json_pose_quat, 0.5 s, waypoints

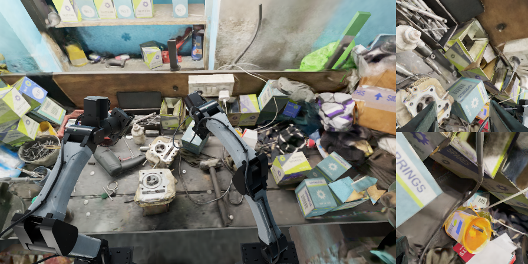R 484 -117 178, 49 -29 -82, 45 -72 52, 97. L 420 208 291, 69 -30 -66, 41 -58 70, 43. Camera -98 -24 965, 57 -3 -82, -3 -100 1
{"right": {"position": [0.484, -0.117, 0.178], "rotation": [0.223, 0.907, 0.297, 0.200], "gripper": 0.097}, "left": {"position": [0.420, 0.208, 0.291], "rotation": [0.297, 0.841, 0.348, 0.290], "gripper": 0.043}}

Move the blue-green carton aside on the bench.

{"right": {"position": [0.480, -0.093, 0.199], "rotation": [0.139, 0.940, 0.100, 0.295], "gripper": 0.098}, "left": {"rotation": [0.297, 0.840, 0.349, 0.290], "gripper": 0.044}}
